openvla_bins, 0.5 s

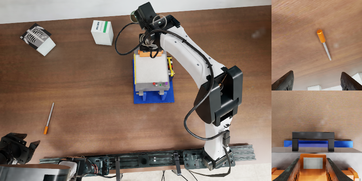R 64 -192 740, 0 -8 100, 100 -2 0, 29. L -400 188 659, 8 -15 98, -91 -42 1, 55. Camera 791, -1 -31 -95

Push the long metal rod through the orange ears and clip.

128 128 128 128 128 128 0 122 140 143 134 133 82 153
